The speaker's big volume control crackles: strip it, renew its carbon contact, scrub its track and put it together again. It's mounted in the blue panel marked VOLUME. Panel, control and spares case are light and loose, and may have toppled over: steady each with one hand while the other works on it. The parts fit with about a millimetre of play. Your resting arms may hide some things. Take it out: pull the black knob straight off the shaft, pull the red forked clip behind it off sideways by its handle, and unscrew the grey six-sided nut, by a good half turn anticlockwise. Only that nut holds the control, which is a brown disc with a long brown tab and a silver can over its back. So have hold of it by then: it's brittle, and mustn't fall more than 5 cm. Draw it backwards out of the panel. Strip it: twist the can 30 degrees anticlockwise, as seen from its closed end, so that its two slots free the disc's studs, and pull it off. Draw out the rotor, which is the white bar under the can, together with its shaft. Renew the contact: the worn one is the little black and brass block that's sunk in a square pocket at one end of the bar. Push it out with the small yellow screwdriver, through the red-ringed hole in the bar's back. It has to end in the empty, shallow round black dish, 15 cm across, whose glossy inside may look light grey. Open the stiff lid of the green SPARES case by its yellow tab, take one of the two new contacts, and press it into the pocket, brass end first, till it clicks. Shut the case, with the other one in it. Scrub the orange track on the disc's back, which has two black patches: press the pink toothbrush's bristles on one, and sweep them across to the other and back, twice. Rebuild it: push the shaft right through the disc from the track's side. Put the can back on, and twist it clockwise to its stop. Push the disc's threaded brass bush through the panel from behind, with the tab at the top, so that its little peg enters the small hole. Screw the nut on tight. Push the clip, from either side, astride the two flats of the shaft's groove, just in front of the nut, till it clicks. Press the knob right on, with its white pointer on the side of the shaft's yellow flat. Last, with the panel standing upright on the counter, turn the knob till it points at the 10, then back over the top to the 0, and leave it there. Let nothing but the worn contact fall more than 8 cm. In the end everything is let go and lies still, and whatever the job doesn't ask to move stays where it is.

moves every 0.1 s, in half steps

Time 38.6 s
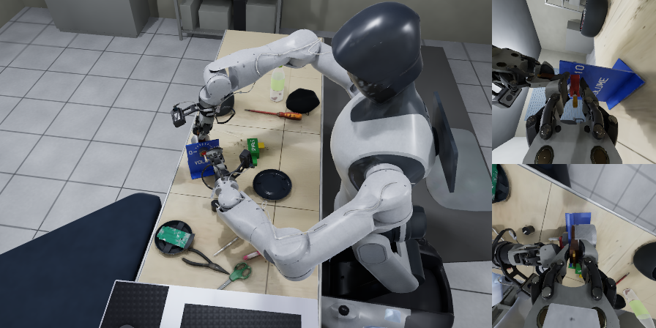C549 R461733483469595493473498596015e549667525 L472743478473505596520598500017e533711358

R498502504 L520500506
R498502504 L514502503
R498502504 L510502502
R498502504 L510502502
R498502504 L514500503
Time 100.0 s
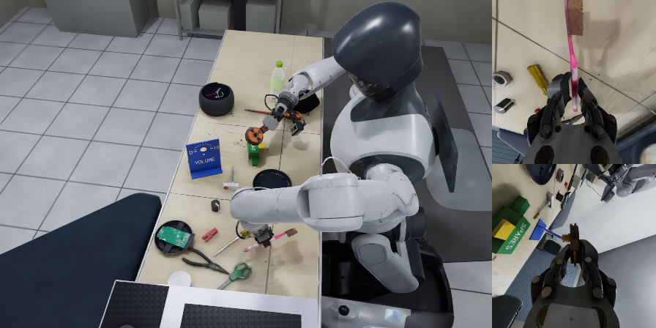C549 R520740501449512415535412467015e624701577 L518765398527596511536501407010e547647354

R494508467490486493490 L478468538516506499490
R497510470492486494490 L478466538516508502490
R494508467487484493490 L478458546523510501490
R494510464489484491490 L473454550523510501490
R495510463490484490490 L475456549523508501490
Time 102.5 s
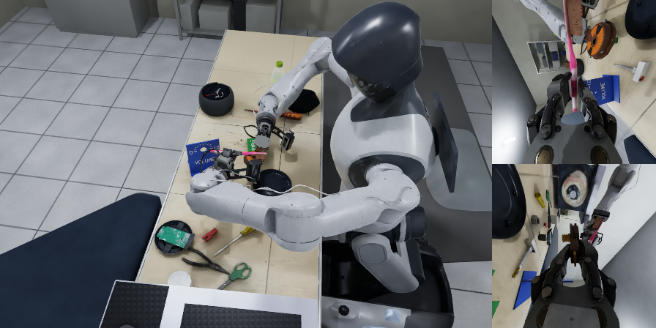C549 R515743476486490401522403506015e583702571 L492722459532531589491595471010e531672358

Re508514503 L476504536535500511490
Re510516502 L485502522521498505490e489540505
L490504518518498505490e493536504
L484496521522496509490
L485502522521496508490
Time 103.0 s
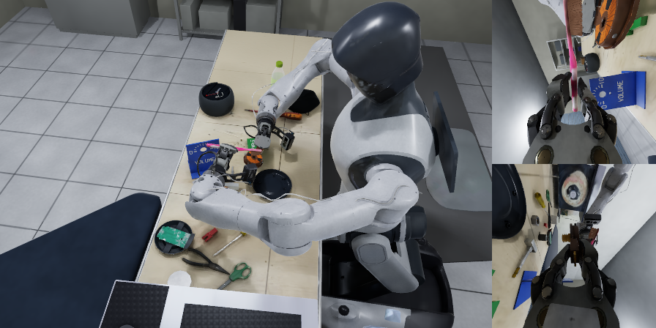C549 R515743476486490401522403506015e584703571 L488722465530513595483598492010e528682361

L491500514513498505490
L491500511510498502490
L490496512511498503490
Re507514502 L491500514511498503490
Re510514502 L493500513511498503490
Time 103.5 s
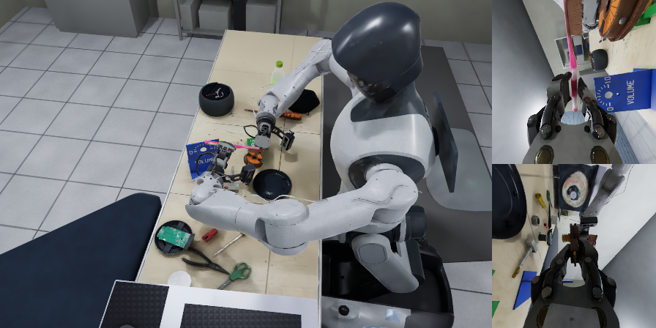C549 R515743476486491401522403506015e585704571 L487722468528504596480598501010e527687364

L491498511511498503490
L491498511511498503490
L494498508508498503490
L497500506e502518496
L497498503e503512494
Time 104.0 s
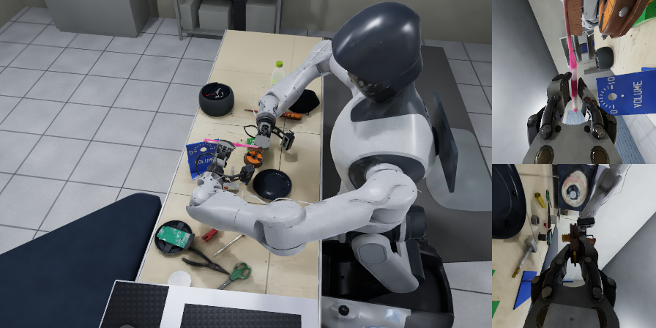C549 R515743476486490401522403506015e585705571 L486722470528499596478597507010e526692366

L496496498
L494496497
L496498498
L496498498
L497496500
L497496500
hold
L497496500
L497496500
L497496500
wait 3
L494512497
L489524497500498500490
L493526498500498503490
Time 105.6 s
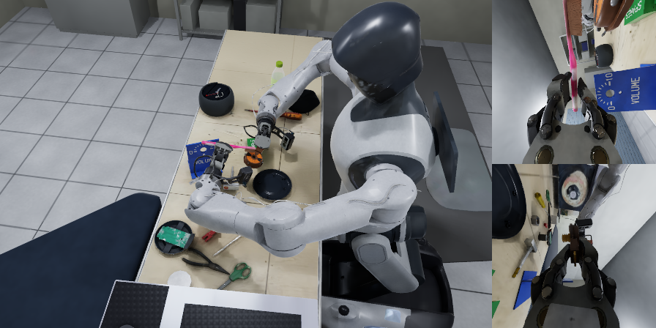C549 R515743476486490401522403506015e585705571 L484724469526499597477597508010e526694366

L499520501500500506490
L500518500498500507490
L501518501500500508490e503518497
L514518495499500501490e508520482
L523516486499500493490
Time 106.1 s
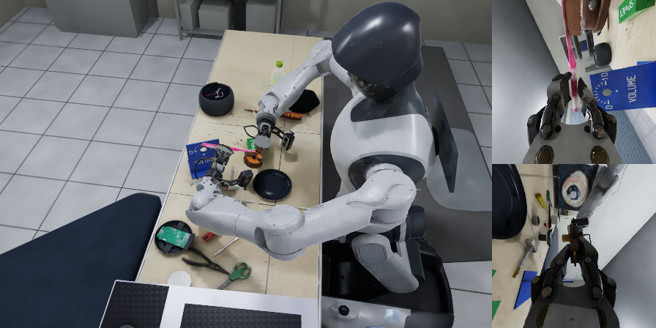C549 R515743476486491401522403506015e585705571 L485728468525500597473596507010e527696364

L543518478
L554518476
L552516476
L542514480e519512459
L510500496500500511490e510516482
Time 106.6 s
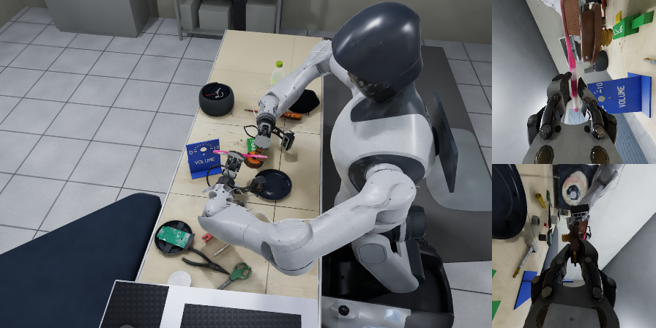C549 R515743476486491401522403506015e585705571 L494730464526500597473596507010e530696356

L481486509501500518490
L456484523500500514490
L443488530
L461496520e489524535
L473500515e494526525
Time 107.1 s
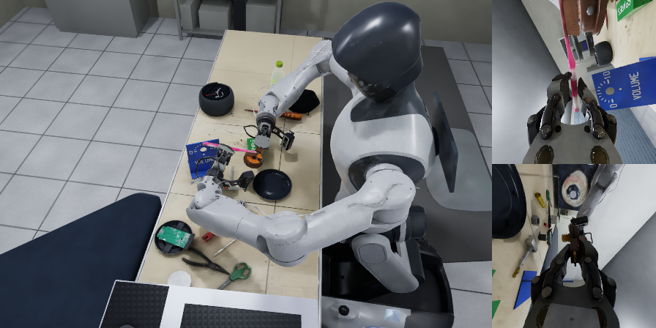C549 R515743476486490401522403506015e585705571 L485726468525502597466594507010e528699362

L471500516
L491510505500500492490
L521524491499500484490
L549526476497502489490
L564524469
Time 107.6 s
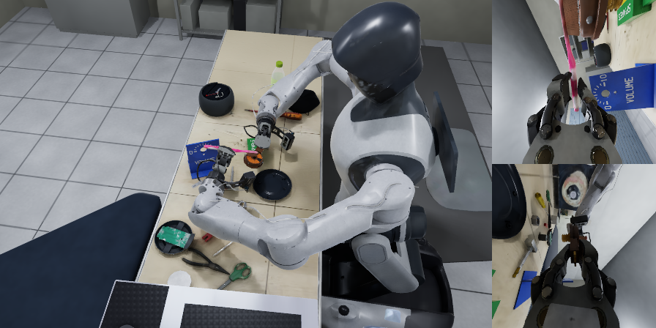C549 R515743476486491401522403506015e585705571 L487728467525500597472596508010e529701360

L546516479e519508457
L534514484e516512468
L537512484501500501490
L514502495500500511490
L487492510498502518490
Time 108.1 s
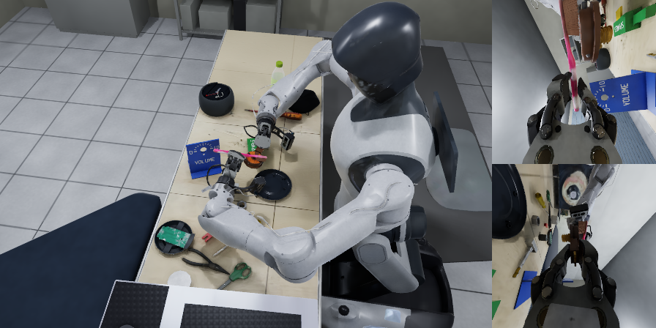C549 R515743476486491401522403506015e585705571 L494729464525500597468594508010e532702353

L457488524498500513490
L440492530
L463498519e488520536
L473502515e494520528
L470502515
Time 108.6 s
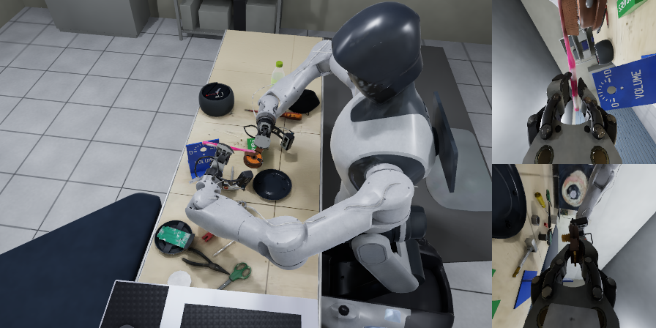C549 R515743477486491401522403506016e585705571 L483726469525501597464593508010e529703361

L490512504499500493490
L520526489499500484490
L549530476497502489490
L564526469
L546520479
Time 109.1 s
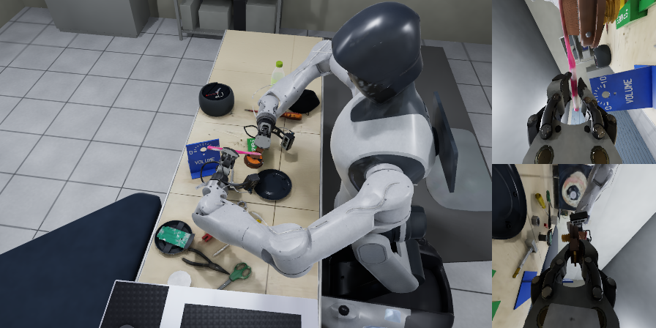C549 R515743476486491401522403506016e585705571 L490728466525500597470595508010e531704356

L537518484e518510469
L540518484499502501490e521512467
L516506493498500510490
L490494507498500518490
L473492515497502514490
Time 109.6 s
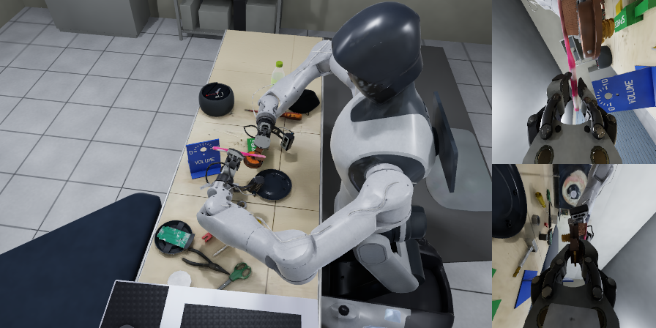C549 R515743477486491401522403506016e585705571 L493728465525502597463593508010e533704353

L466498516
L470502515
L477504511
L484506507
L487506504e500514511
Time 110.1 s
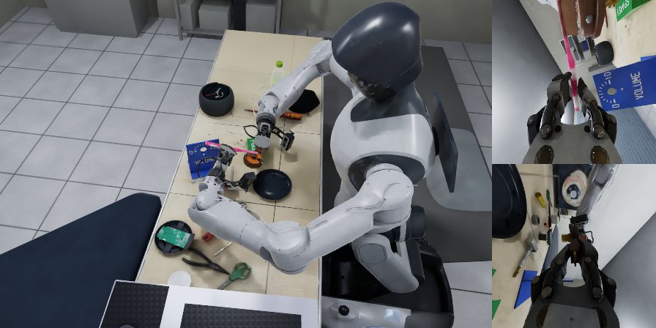C549 R515743477486491401522403506016e585705571 L486726468526502597462592508010e530705359

L489508505e500514511
L489508505
L491508505
L490508504
L490508504
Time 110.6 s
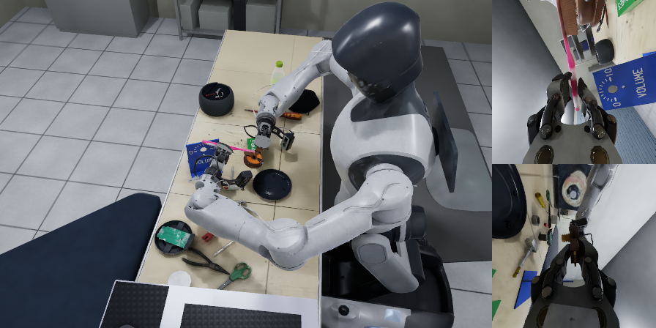C549 R515743477486491401522403506016e585705571 L484726469526502597462592508010e529706362

L494508503
L499508501
L500508500
L500508500
L500508500
L501508499
L501508499
L501508499
L501508499
L501508499
L501508499
L501508499
L501506499
L501506499
L507482496497500494490
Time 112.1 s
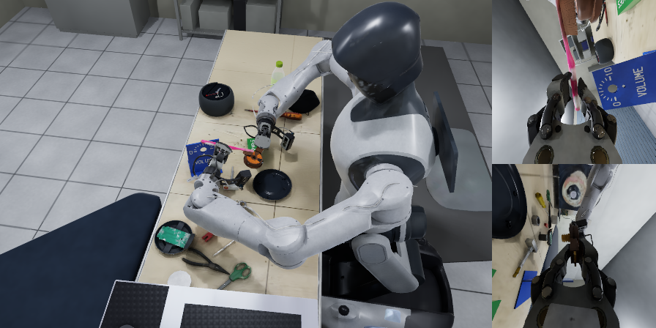C549 R515743476486490401522403506016e585705571 L483726469525503597463593507010e529705362

L513456490495500489490
R496502501 L522464471485502487490
R497506503 L524486455473504487490
R497508503 L527502447469504485490
R498508504 L528500448471504487490
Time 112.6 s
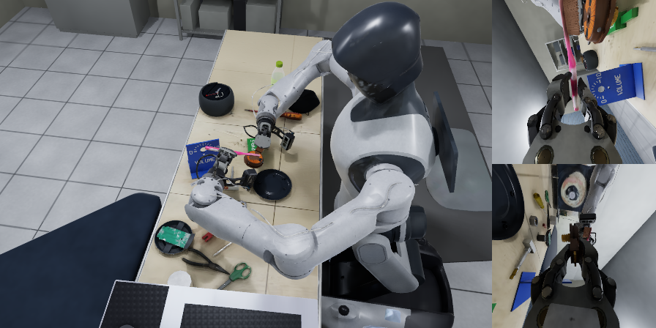C549 R515742476487490401522403507016e585705571 L488724460528521594476596486010e532698352

R498508504 L528498448469502488490
R498506504 L527494450468500486490
R498506504e507512502 L527492450468500486490
R498508504e508512500 L528494451468498489490
R498508504 L528492451468496489490
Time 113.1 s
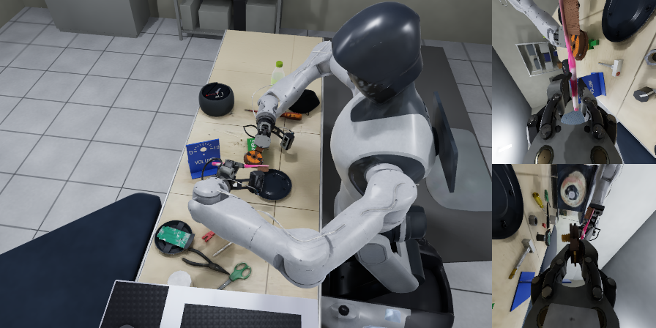C549 R515741476487490401523403507016e586706571 L495727446531546583490589455010e537688344

R500510503 L530490450469496488490
R498508504 L527490450469496491490
R498508504 L527492450469496491490
R498508504 L528492451469494491490
R498508504 L528492451468492492490
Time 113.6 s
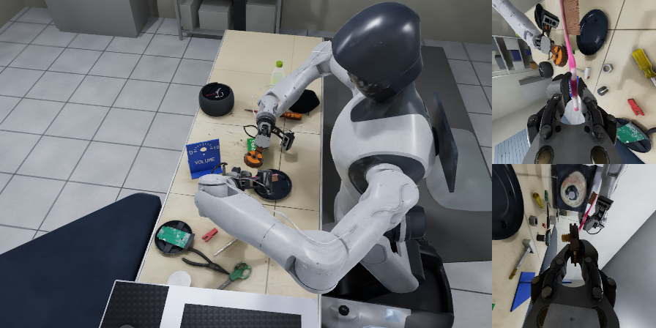C549 R515742476487490401523403507016e586707571 L501728432533566567502571429010e543681338

R498508504 L528496451468490492490
R500506503 L527502453468490492490
R500506503 L528514451468490495490
L529520453468490495491
Re506510500 L529530453469490496490
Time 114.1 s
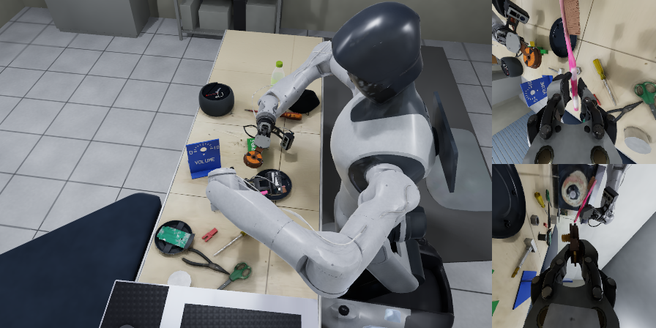C549 R515742476486490401522403506016e586707572 L507733419531583547515544412010e548676334

Re507512502 L528538454470488498491
L518526472482492498491
L516530476484494498491e510478499
L519544468479492498491e510476499
L523542469479492498491
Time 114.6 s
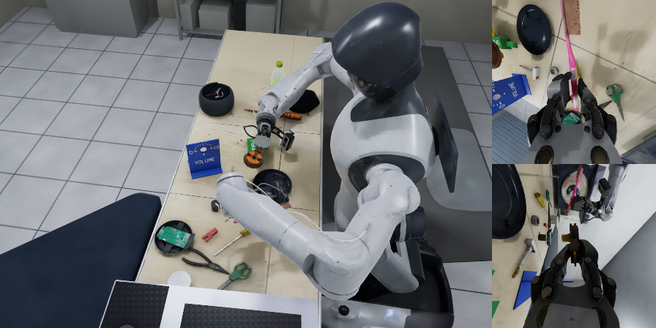C549 R515743476486490401522403507016e587708572 L511744409529591531524524406010e551673332

L519544474480492500491
L519552471480490500491
L523558469480490500491
L519532485490496498491
L515532483489496500491
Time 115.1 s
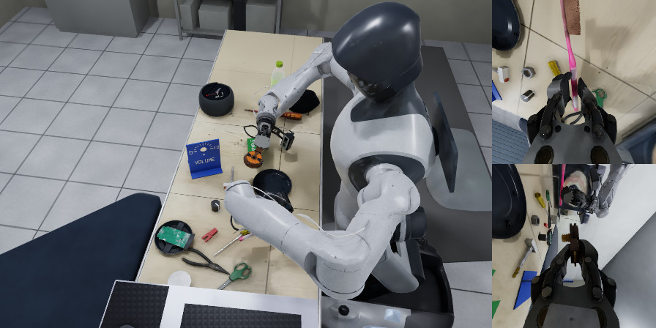C549 R515743476486490401522403506016e587708572 L515757401526595518532509406010e551671333

L515548478484492501491e492468518
L522556471480492500491
L516548479486494500491
L513540490492496500491
L513534496494498500491e485486519
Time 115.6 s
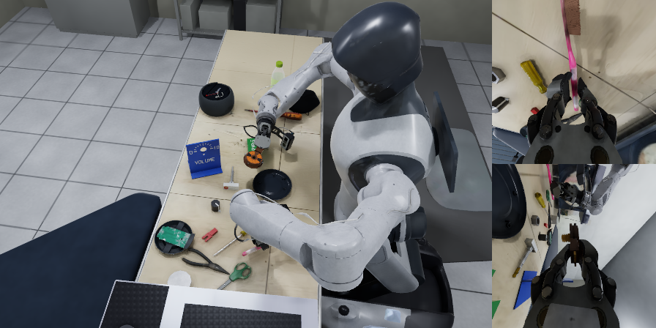C549 R515743476486490401522403506016e587708572 L517769395524597508538498408010e549668336

L511518500e488476522
L506514500
Re506510500 L501516504
Re506510500 L503516506
L503512506e485476528
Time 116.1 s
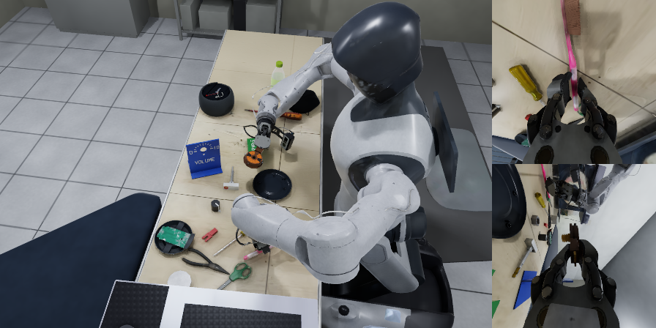C549 R515743476486490401522403506016e588709572 L518774395524597507538497408010e546666339

L501506507e488466534
L499504499
L500508503
L500510506e488482525
L503510506e486476532
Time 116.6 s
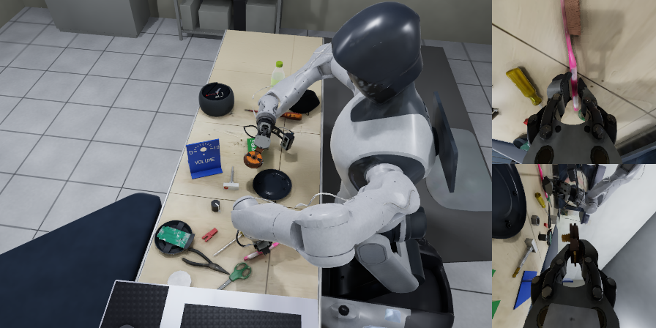C549 R515743476486490401522403506016e588709572 L518777395524597507538498407010e544661344

hold
hold
hold
L501498504501498499526
L501498504501498499526
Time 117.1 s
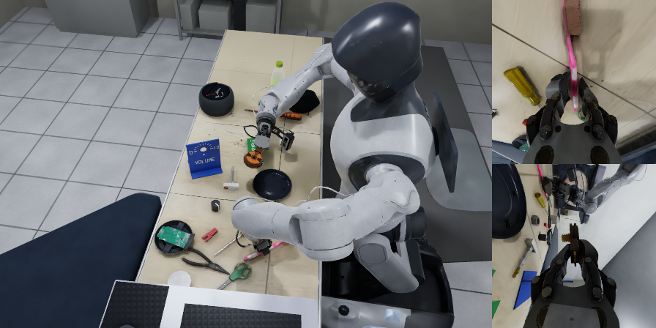C549 R515743476486490401522403506016e588709572 L518777395524597507538497408022e543660346

L500498503500500500519
hold
hold
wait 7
R493500513510506490490 L497472500
R485500525517512481490 L494444500
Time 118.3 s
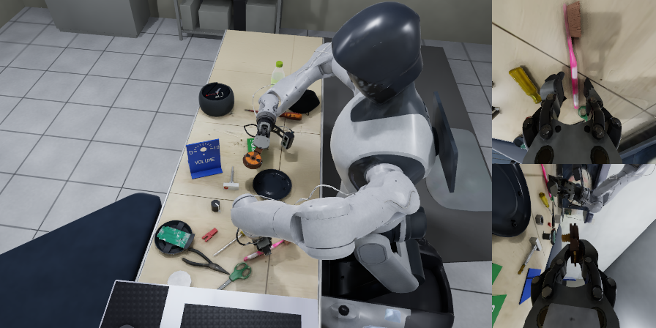C549 R514744478483497401516401501016e589708572 L518773395525597507538497408034e544658347

R484494532517514481490 L480444522506494500508
R484494532517514481490 L471456542513488499508e499468528
R491494520512508489490 L478474532510492499505e495470535
R493492515509508492490 L477490531506492500500
R491498517510510488490 L472498552510488496500
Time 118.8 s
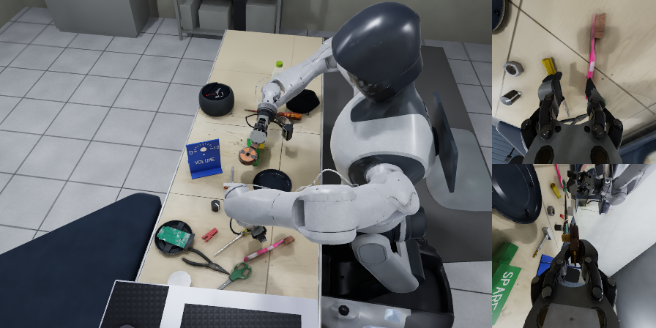C549 R511744485474513404501401487016e595703575 L513765405525595517546504411041e544653352

R490496521510512488490 L467500564516486496500
R493494513507506493490 L481502538509492497500
R493492513507506493490 L479498536509492497500e485498531
R491496517509510489490 L473492556513488496500e481500538
R488494520510512488490 L467492561513486496500
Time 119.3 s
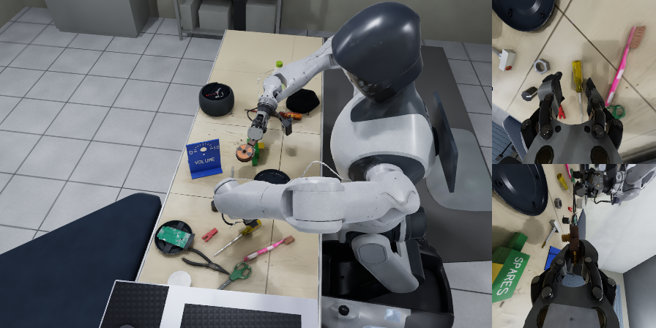C549 R509745490468524408488403478016e599701576 L506764418526592530555512417041e539655358

R494494511506506494490 L481498535509492497500
R493492510506508494490 L479492536509494497500
R491498517509512489490 L475484552513490493500
R488494520510512488490 L469478563516488493500
R491494511506508494490 L479488536509492497500e491500525
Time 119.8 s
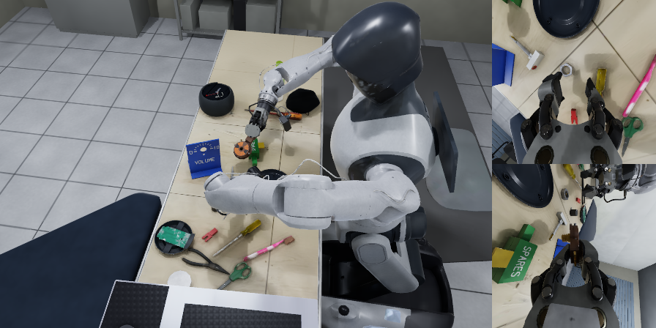C549 R507745494463535414477407472016e601699577 L500760431526587542563518424041e535658363

R497492500491512476490 L481484535509492497500e492496527
R501496499480520453490 L475476546509490495500
R499496499476524448490 L469470557513488493500
R500496497487514471490 L482482536509494497500
R503500497487512469490 L482480531509494497500
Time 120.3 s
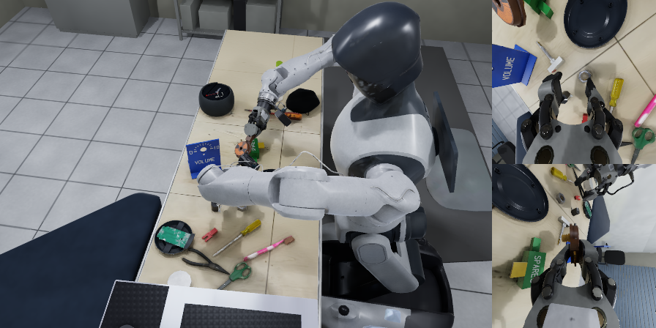C549 R508744494462535414443418492016e602699577 L495755441526582551569521431041e533658368

R501500499479520451490 L476470545511490495500
R499500499476524446490 L472462557513488493500
R499500499488514470490 L484478535507494496500e495496527
R500500500488512470490 L482478534509494497500e495496530
R501498499479520451490 L473472542510490493500
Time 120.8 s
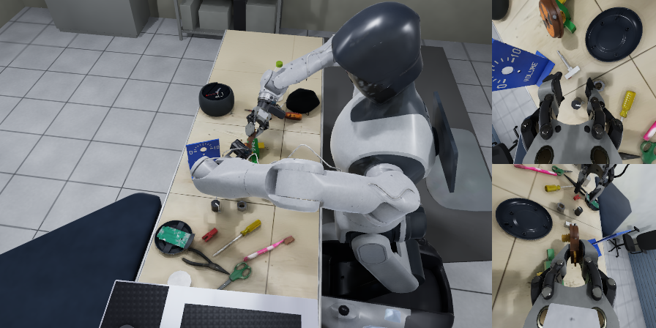C549 R508744494461536415416448517016e602699577 L490747452526575560576523439041e532658373

R499498499476524446490 L469464554513490493500
R499500499488514470490e501510499 L482480534509494497500
R501502499483518459490e501510499 L494494511
R503500497466530427490 Le502492514
R504502499462534417490 Le502490517
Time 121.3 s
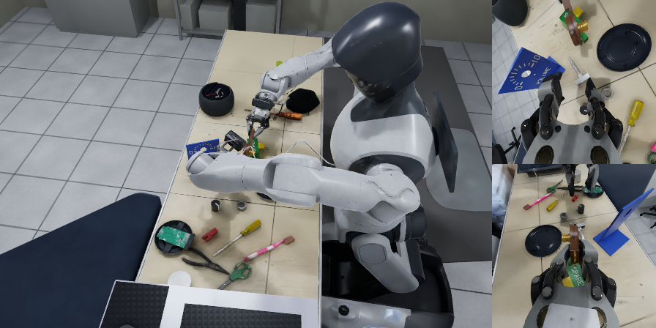C549 R509743493460536416410502544015e602700577 L487743458526571565578524443041e531659377

R501502499464536416490 L497502494
R501502499464536413490 L496500496
R503500497464534416490 L497500497
R501500499464534418490
R501500499465534417490 Le502490517
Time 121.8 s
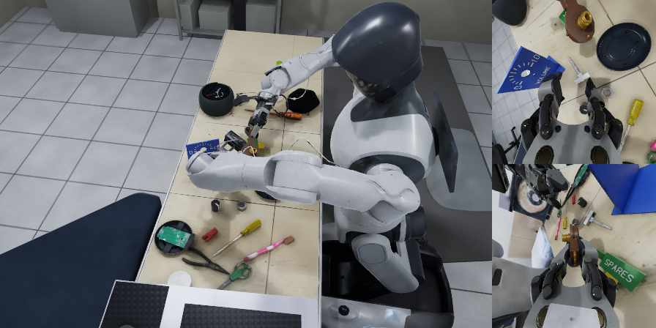C549 R508742493461539416462576553015e601699577 L487743458526571565578524443041e531658378

R490502484487528446490 Le502490520
R480500470509522475490e480506497 L497502497
R480494456515518483490e472506494
R480494453513518485490
R479496454515518483490
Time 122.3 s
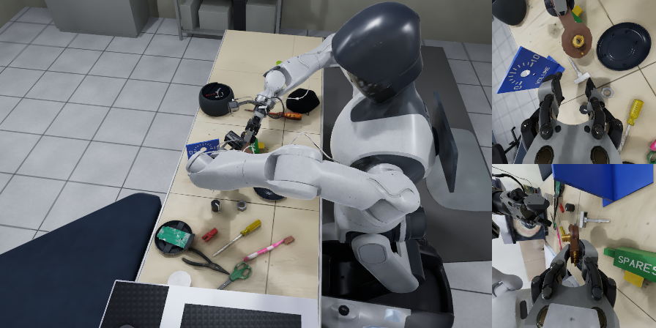C549 R502743486455556430498577564015e595700575 L487743458525572565578524443041e531656381

R479492454513518485490
R480490456513518488490 Le502492517
R484492463510514490490 Le504492518
R488492467507510493490 L500502497
R493496479504506496490
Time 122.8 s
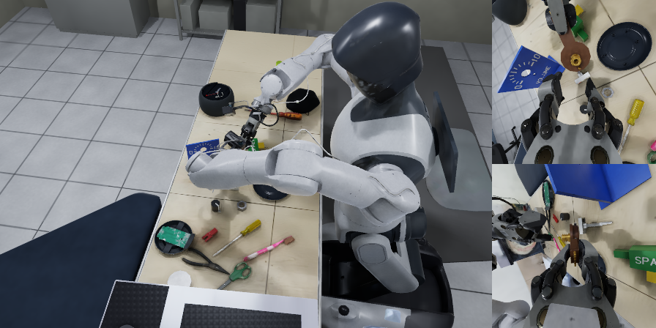C549 R497743479452567444516570570015e584698572 L487743458525572565578524443041e532655383

R496494482503504497490
R492496486504506496490
R492496483506506497490
R492496486504506499490 Le502496514
R495496486503506497490 Le502494517
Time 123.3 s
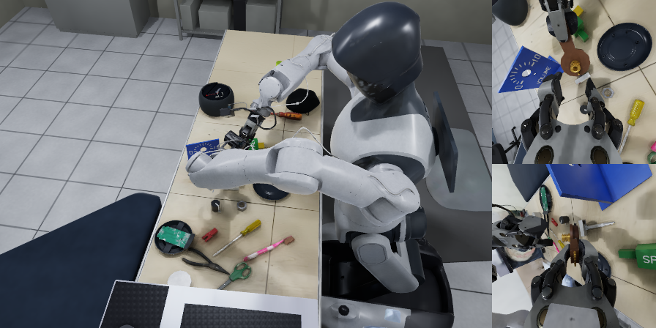C549 R495743476451571450523566571015e579698569 L487743458525571565578525443041e532655384

R495498486503506497490
R495498486503504497490
R497500491e487486493
R497498494e494486497
hold
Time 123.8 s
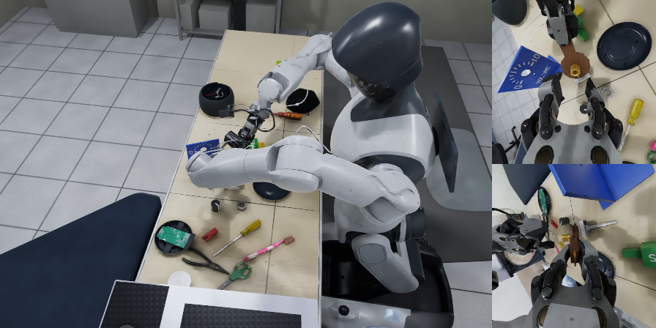C549 R494743474451573452526565572015e576697568 L487743458525572565578524443041e532654385

hold
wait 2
L504514510
L507522521
L511526523
L509520519
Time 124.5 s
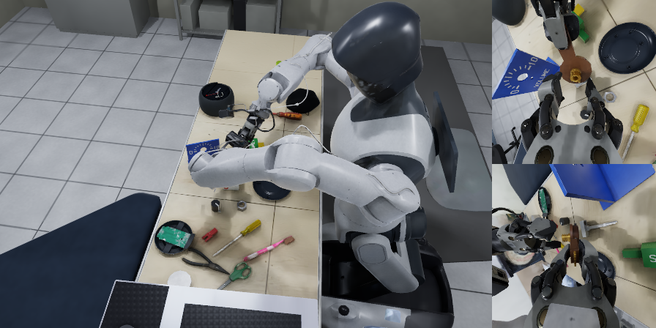C549 R494742474451573452526565572015e576697568 L488747461525572565578525443041e531656387

L508516514
L505514511
L504512510
L503508509
L500506508
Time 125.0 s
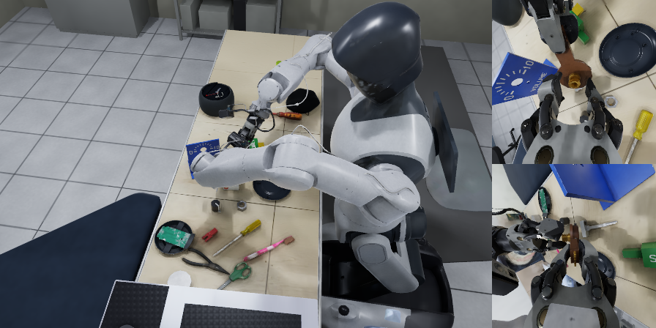C549 R494742474451573452526565572015e576697568 L489750464525572565578524443041e531657389

L501508510
L503510509
L501506507
L501504504
hold
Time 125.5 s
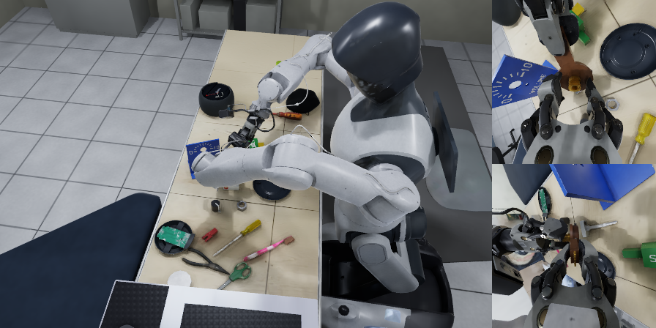C549 R494742474451573452526565572015e576697568 L490751465525572565578524443041e530658390

L499500501500502500460
L499500501500502500460
L500500500499500501472
L500500500499500501477
L500500500500500500477
